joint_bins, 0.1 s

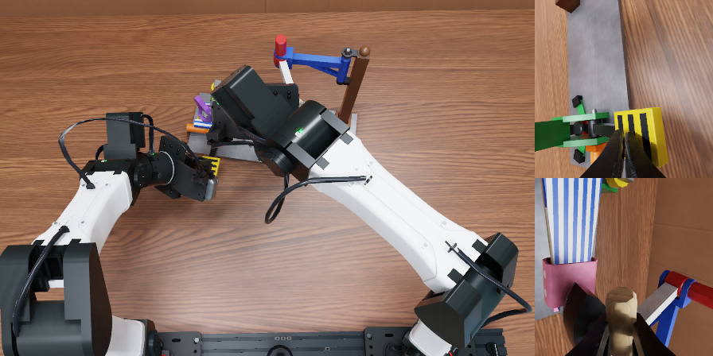R joints 46 104 103 -57 30 -54, 377 8 255, 68 -3 -73, 73 2 68, 16. L joints 0 93 49 -19 39 109, 345 145 85, 35 -64 -69, -76 24 -61, 0. Camera 27 32 912, 33 -1 -95, -2 -100 0

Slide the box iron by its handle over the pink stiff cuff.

128 128 128 128 128 128 0 128 127 129 127 128 128 0
